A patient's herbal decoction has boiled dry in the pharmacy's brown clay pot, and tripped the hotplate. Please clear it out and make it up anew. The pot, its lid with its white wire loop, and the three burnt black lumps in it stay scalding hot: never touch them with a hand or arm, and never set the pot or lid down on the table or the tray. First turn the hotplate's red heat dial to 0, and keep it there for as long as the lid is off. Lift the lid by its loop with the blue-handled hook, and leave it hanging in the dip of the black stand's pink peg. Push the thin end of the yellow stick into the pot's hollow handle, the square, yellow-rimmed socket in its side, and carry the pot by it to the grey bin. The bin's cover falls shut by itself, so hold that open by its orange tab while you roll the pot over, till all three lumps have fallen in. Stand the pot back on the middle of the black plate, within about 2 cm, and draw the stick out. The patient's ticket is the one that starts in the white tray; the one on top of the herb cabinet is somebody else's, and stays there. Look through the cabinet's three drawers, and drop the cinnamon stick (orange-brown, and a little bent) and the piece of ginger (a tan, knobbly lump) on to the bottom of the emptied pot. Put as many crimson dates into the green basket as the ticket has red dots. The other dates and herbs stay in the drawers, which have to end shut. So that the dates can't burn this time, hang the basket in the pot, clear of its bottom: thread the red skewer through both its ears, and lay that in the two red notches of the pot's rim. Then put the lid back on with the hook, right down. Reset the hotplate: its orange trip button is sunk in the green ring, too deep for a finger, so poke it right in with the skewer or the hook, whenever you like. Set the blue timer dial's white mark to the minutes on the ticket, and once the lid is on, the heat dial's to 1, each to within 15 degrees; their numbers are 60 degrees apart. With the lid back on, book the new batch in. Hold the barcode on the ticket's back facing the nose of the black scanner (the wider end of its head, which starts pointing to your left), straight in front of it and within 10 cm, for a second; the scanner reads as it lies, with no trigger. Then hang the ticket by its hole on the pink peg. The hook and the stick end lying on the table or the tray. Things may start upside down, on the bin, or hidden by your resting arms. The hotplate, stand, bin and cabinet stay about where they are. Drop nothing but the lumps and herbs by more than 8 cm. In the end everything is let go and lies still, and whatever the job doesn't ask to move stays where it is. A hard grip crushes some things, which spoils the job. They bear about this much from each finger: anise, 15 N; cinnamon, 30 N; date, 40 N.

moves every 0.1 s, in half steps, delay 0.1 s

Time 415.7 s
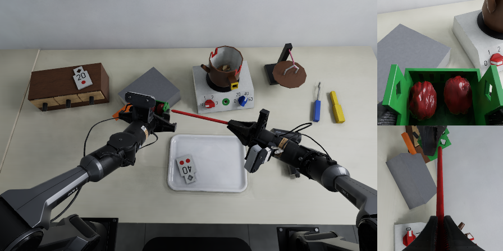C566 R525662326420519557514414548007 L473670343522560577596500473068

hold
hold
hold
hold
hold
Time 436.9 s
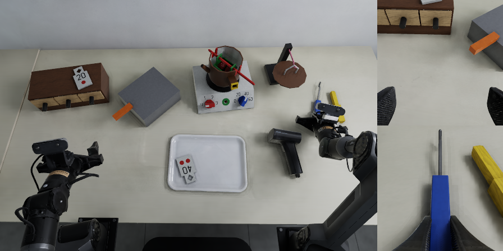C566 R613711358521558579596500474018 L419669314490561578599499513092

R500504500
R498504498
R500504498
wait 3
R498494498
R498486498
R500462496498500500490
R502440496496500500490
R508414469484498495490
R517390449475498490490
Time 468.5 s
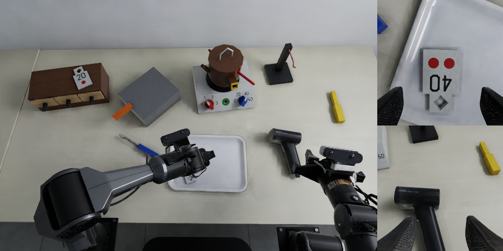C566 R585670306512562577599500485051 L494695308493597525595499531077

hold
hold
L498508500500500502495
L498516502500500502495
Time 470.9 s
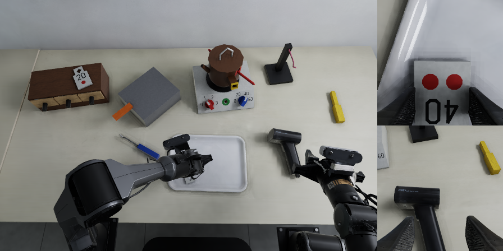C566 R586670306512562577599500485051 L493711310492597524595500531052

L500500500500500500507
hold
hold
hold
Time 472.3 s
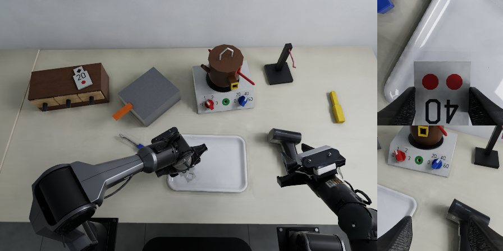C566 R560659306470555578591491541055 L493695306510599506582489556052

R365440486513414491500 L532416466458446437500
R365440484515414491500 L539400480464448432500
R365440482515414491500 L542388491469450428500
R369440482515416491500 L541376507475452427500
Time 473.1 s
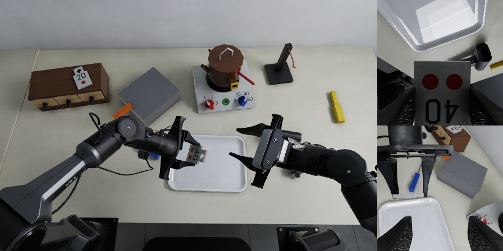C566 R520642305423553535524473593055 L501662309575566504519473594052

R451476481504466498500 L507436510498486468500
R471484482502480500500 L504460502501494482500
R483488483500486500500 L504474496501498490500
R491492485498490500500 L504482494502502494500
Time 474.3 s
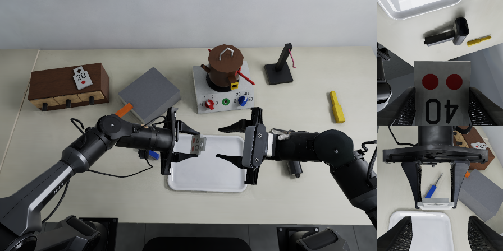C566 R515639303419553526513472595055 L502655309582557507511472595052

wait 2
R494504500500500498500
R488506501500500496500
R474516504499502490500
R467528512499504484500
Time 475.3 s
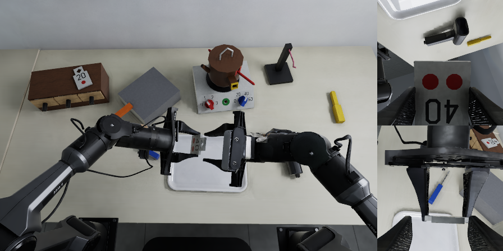C566 R506645302423559524508472596055 L502655309582557507511472595052

R483518519
R489512517
R497508514502504498495
R499506510500504498495
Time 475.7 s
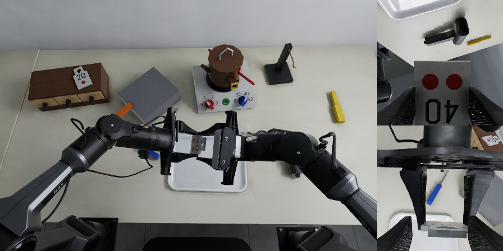C566 R503647304424560525509472596053 L502655309582557507511472595052

R501506510500504500495
R501504510502504500495
R503504510502504500495
R502504508502502498495
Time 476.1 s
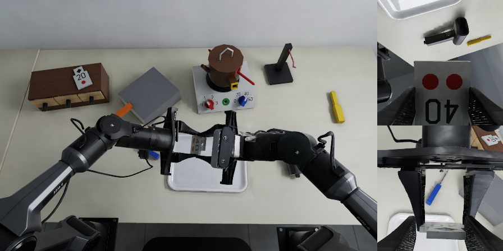C566 R503647305424559526510471595045 L502655309582557507511472595052

R502506504500500498495
R502504502500500498495
R502502502500500500495
R502500502500500500495
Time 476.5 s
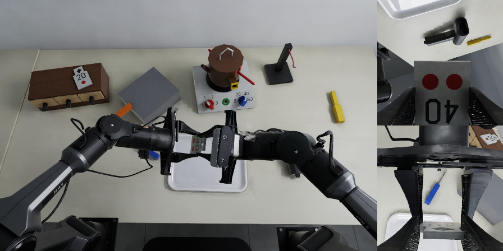C566 R503647305424560526510472595038 L502655309582557507511472595052

R502500500500500500495
R500500500500500500495
R500500500500500500495
R500502498500500500495
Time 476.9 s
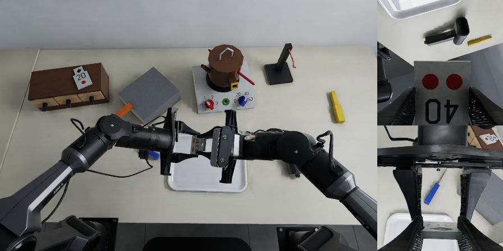C566 R503647305424560526510471595032 L502655309582557507511472595052

R500502498500500500495
R500502498500500500495
R500502498500500500495
R500502498500500500508
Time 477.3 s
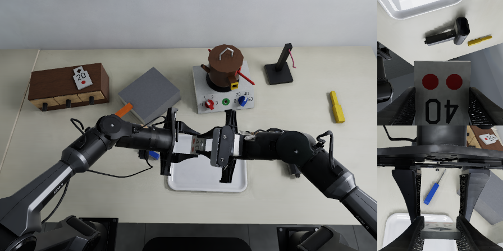C566 R503647305424560526510471595032 L502655309582557507511472595052

hold
hold
hold
L500500502500500500524
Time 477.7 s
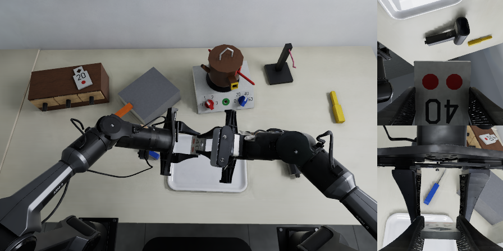C566 R503648305424560526510472595032 L502655309582557507511472595057

L500500502500500500524
L500500502500500500514
R500492502
R500492502
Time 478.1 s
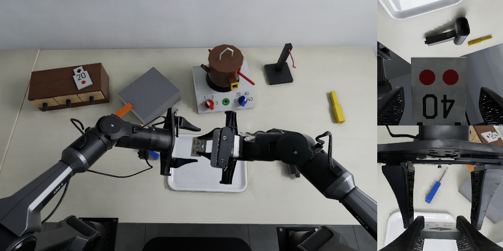C566 R503648305424560526510472595032 L502655309582557507511472595075

R498492502
R498492502 L490492501
R500492502 L480486499
R500494502 L462474496
L449464491
L445464487
L447466487
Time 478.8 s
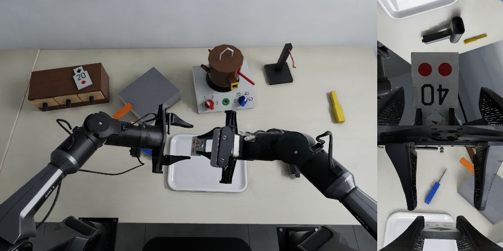C566 R503648305424560526510472595032 L495650310582556509510470595075

R507508512498500496500 L455484489503506510500
R513516523498502494500 L459500491507508516500
R535540552491504487500 L442518496520514533500
R555566573485504481500 L420530499533520546500
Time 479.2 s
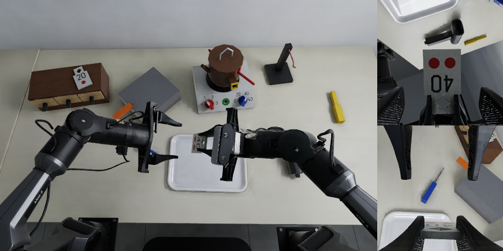C566 R505648309426561528512471595032 L488648309579561509515467593075

R578584587479504477500 L398536502544526559500
R592592590477504477500 L386542503550530567500
R605592582475504480500 L378542504553532571500
R615592573471502484500 L376542506553532573500
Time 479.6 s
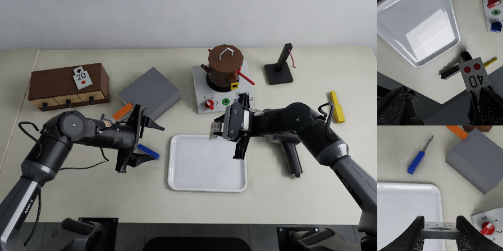C566 R522663327436573524514481597032 L470654310553582520545452575075

R622590558469502488500 L374544506553532575500
R627590548467502492500 L372548508551530575500
R608594531472500498500 L373546512553530573500
R589598516476498500500 L377542514555532573500
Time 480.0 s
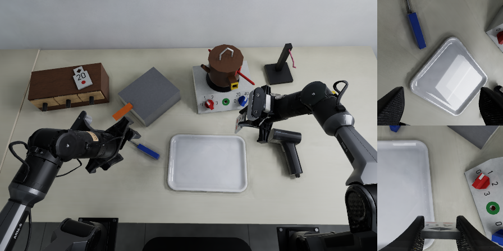C566 R542677336440579515517494598032 L450661310524589539574457552075

R548596501484496501500 L379538514555532573500
R520590493490496503500 L379536516557532573500
R503572490494498502500 L381532517555532573500
R497558490494500504500 L383528517555532571500
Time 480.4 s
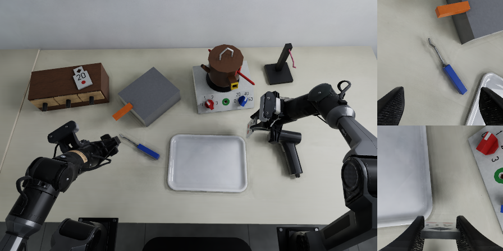C566 R547689337441580511515497599032 L434666312503580559592474530075

R498538492494502504500 L407520514544526559500
R498528492494502504500 L431514510535522546500
R497520490494502504500 L460506508524514529500
R497516490494500504500 L474504508515510519500
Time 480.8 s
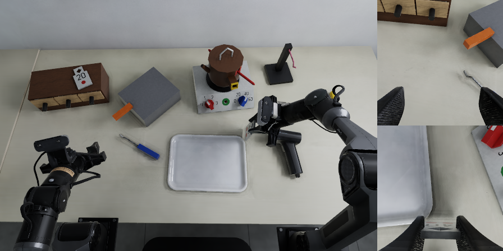C566 R546692337441580512515497599032 L420669313491565576599496515075

R497512490494500502500 L488502505509504509500
R499512490494500502500 L492502501504502506500
R499510490494502502500 L496502500
R499510490494502502500 L498502498
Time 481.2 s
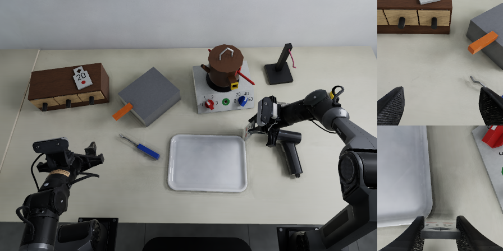C566 R546693337440580511515497599032 L419669314491562578599499512075

R499510490494502502500 L498502498
R498506494 L498504498
R498504496 L498504500
hold
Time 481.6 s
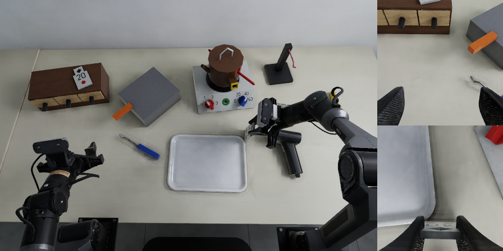C566 R546694336440579510516499599032 L419669314491561578599499512075

hold
hold
hold
hold
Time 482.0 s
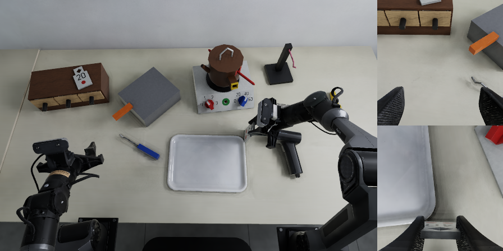C566 R546694336440579510516499599032 L419669314490561579599500513075

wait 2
R500490498
R500482498
R500458500
R500434502
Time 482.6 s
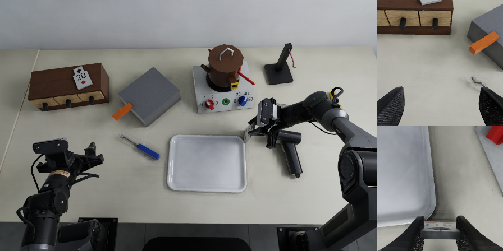C566 R546692335439579509516501599032 L419669314490561579599500513075

R526428524496520492500
R549436547491540485500
R574462569487562479500
R591482580486574475500
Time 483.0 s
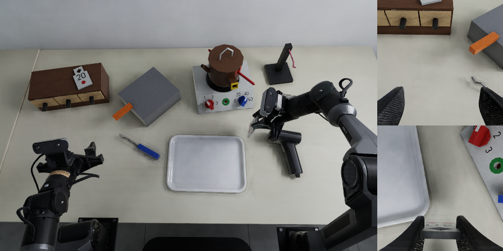C566 R551685341445583514533506594032 L419669314490561579599500513075

R600488590491582477500
R606490596495586478500
R610486597501588484500
R612478597505588486500
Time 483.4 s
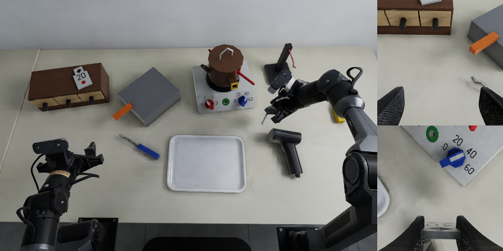C566 R566684353464589527571507570032 L419669314490561579599500513075

R612470599511588491500
R612462599518588493500
R592464600520572497500
R571468602518558497500
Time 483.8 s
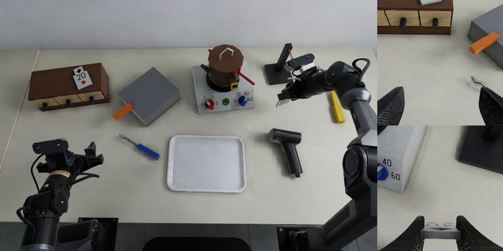C566 R583681369485589543596503526032 L419669314490561579599500513075

R544476587514534497500
R524482571512518495500
R513486549510506495500
R506486536508502496500
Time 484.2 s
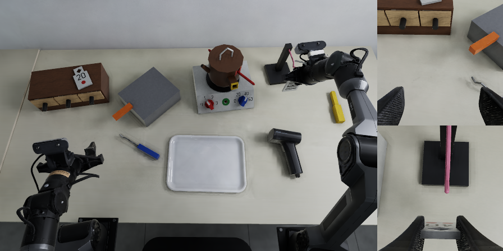C566 R587681379491588547599502515032 L419669314490561579599500513075

R503486524506500496500
R501484516506500496500
R501482512506500496500
R501482510506498494500
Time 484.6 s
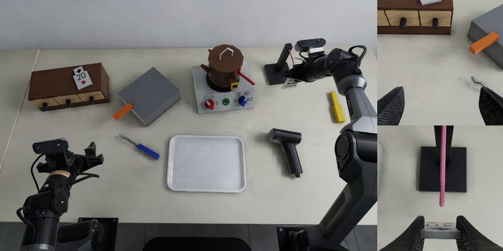C566 R587681380491588547599503514032 L419669314490561579599500513075

R501482510508498494500
R501482512508498496500
R501484510506500496500
R503484510506500498500
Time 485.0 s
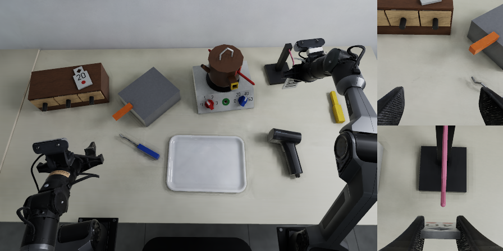C566 R587681381492587548599501515032 L419669314490561579599500513075

R502488508
R502492504
R502494502
R502496500
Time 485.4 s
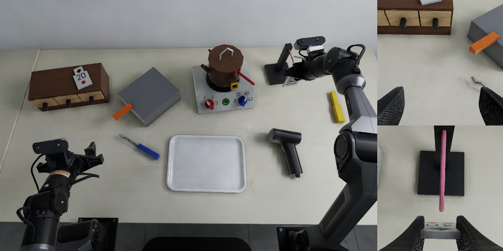C566 R587680381493587549599500515032 L419669314490561579599500513075

hold
hold
hold
hold
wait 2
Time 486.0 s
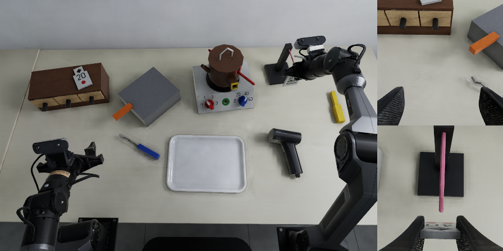C566 R587679381493587549599500515032 L419669314490561579599500513075

hold
R498500502
R498498504
R499496512502500500500
R499494518
R497502520
R495514522
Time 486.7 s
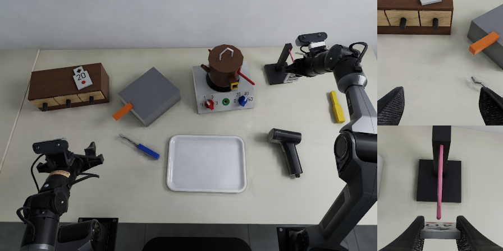C566 R587676385493585553599499515032 L419669314490561579599500513075

R493528518
R493532518
R491530521498502502500
R491526521
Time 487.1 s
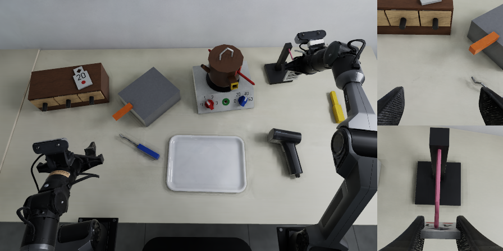C566 R587679387493586551599500515032 L419669314490561579599500513075

R493520516
R495516510
R494514506
R496512504
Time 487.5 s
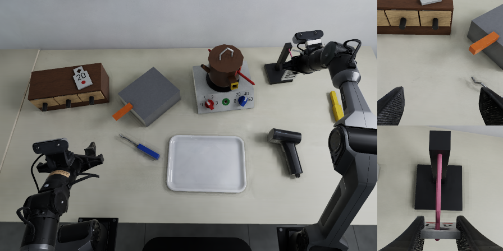C566 R587680388493586551599500514032 L419669314490561579599500513075

R496512504
R496512504
R496510504
R496506502
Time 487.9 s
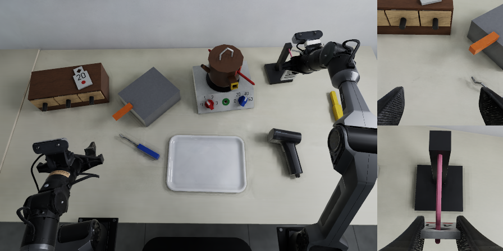C566 R586682389493586551599500514032 L419669314490561579599500513075

hold
hold
hold
hold
R502500498500500498540
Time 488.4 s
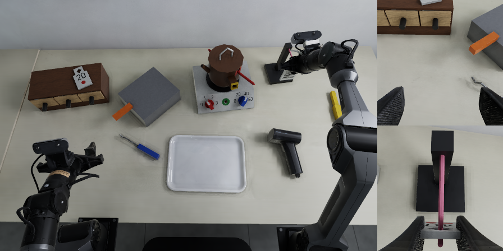C566 R586682389492586551599500514039 L419669314490561579599500513075

R502500498500500498540
R500500498500500500529
R500500498500500500509
hold
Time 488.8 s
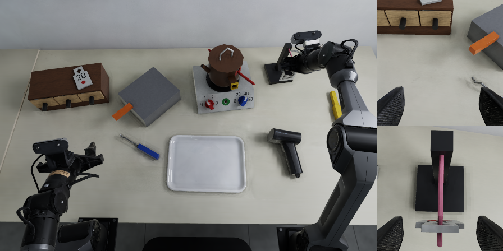C566 R586682389493586551599500514074 L419669314490561579599500513075

hold
hold
hold
R500494496
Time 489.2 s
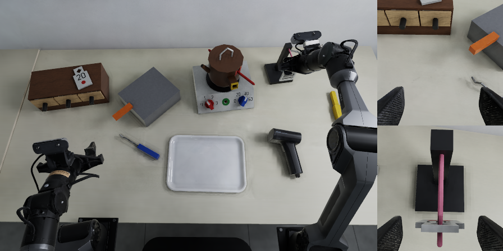C566 R586682389493586551599500514074 L419669314490561579599500513075

R501486492
R503468482
R504452474
R508440463
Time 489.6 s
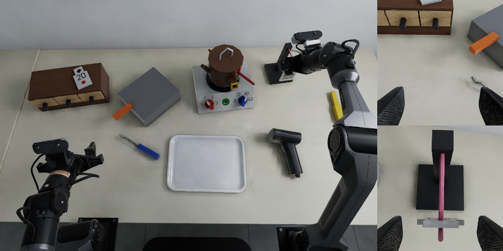C566 R586677387493585552599500514074 L419669314490561579599500513075

R509436457
R508446441498502500500
R511456427500504500500
R511478415504508500500
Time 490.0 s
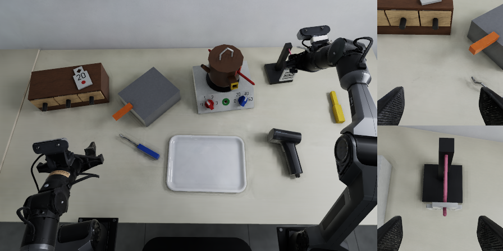C566 R586668377493585552599500514074 L419669314490561579599500513075

R508492411510510499500
R508500407514512499500
R508502403516514501500
R507500395520516501500
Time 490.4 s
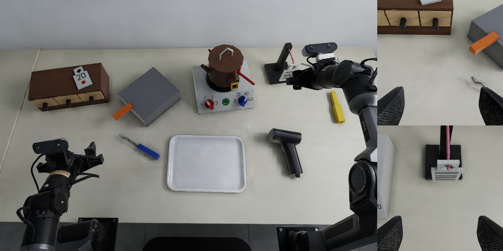C566 R586668363496583556600498510074 L419669314490561579599500513075

R505500389520516503500
R504502379522518503500
R504502373522518503500
R504504368524520502500
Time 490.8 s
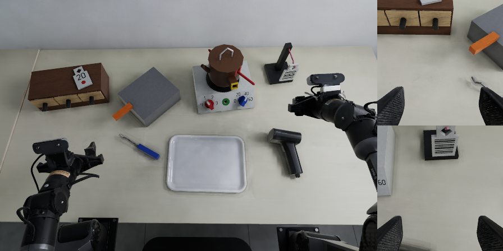C566 R585669339502575566600497500074 L419669314490561579599500513075

R503504364524520502500
R504504366522520501500
R502506370520518501500
R503506394516516501500
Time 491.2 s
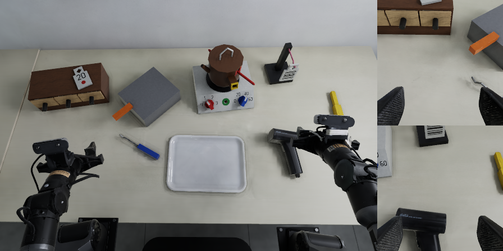C566 R585670318508567574600499490074 L419669314490561579599500513075

R501506414514512499500
R500506440508508499500
R501508458502506500500
R503506478
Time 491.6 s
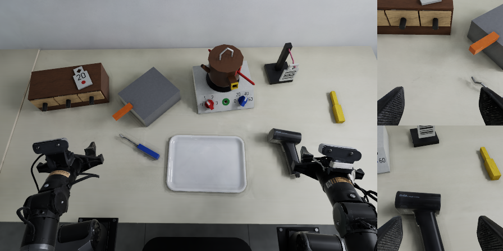C566 R585669307512560579599500485074 L419669314490561579599500513075

R501506490
R502506496
R502504496
R502504496
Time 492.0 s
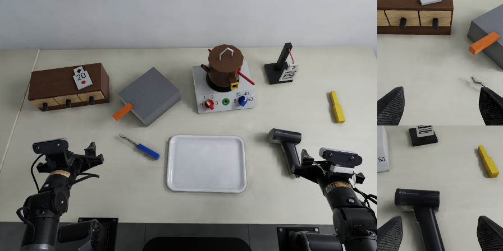C566 R585669306513560579599500484074 L419669314490561579599500513075

R502506496
R502504498
hold
hold
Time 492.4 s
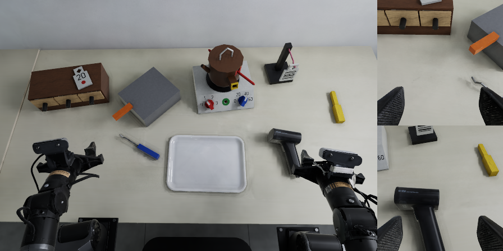C566 R585670305513561578599499484074 L419669314490561579599500513075

hold
hold
hold
hold
hold
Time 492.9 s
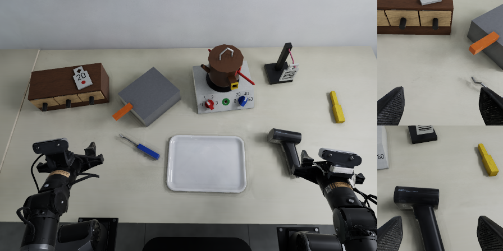C566 R585670305513561578599499485074 L419669314490561579599500513075

hold
hold
hold
hold
